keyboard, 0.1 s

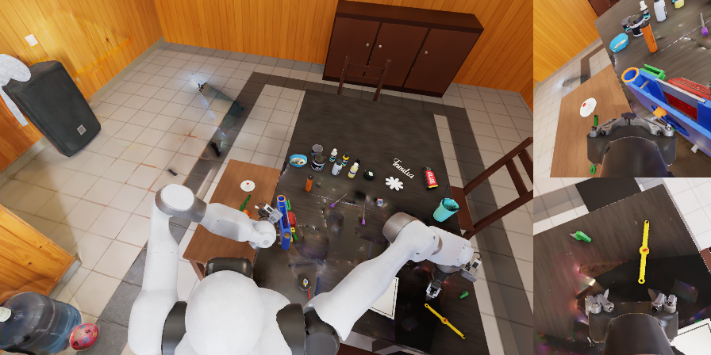R 699 1116 315, 11 97 -21, -65 -9 -76, 81. L 35 1074 674, 10 65 76, 74 45 -49, 0. Camera 1162, 2 77 63, 100 -2 0

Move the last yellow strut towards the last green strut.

R> d9 f1 s24 e2 l1 x1
